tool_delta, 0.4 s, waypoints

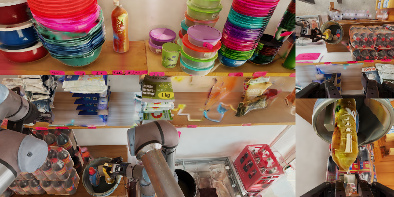R -203 1108 533, -86 38 34, -37 0 -93, 24. L -386 601 466, -3 89 45, -100 -2 -3, 54. Camera 863, 3 70 71, 100 -5 0

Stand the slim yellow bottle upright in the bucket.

R572494540500500500476 L500500500500500500501
